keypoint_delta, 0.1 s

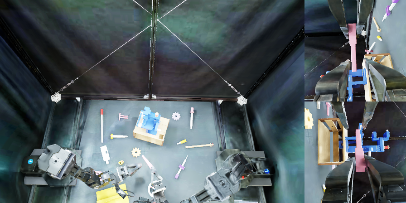R 38 1088 184, -36 1 93, -1 -100 0, 13. L -27 1094 202, 94 1 33, 0 100 0, 23. Camera 1231, 3 89 45, 100 -3 0

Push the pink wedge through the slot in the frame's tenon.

R500500500500491500500510500 L490498497500503501500494501
